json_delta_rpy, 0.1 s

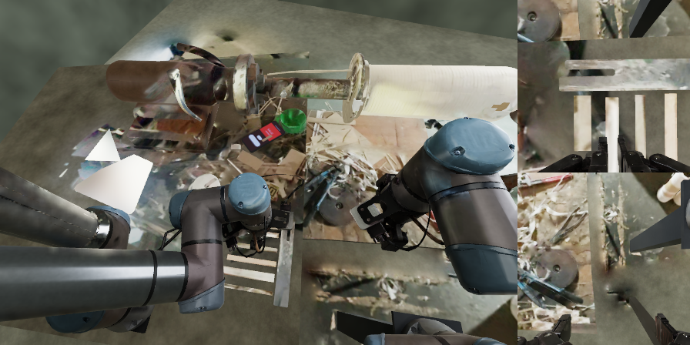R 259 -228 498, 0 0 -100, -100 1 0, 88. L 232 52 348, 0 0 -100, -100 2 0, 13. Camera 69 -20 1053, 45 13 -88, 14 -99 -8

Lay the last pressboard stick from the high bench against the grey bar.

{"left": {"position": {"x": 0.0, "y": -0.1, "z": 0.4}, "grip": 0.00}}
